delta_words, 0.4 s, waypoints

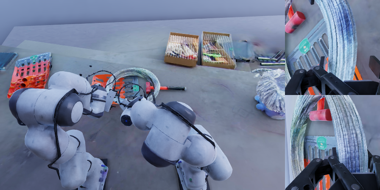R -51 1003 612, 14 66 74, 6 74 -67, 48. L -205 988 619, 51 80 33, -39 55 -74, 79. Camera 1093, -2 83 56, 100 2 0

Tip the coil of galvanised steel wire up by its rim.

R up 6 away 2 tipaway 0 close 39 L left 3 down 12 near 4 tipnear 1 tipleft 2 close 1
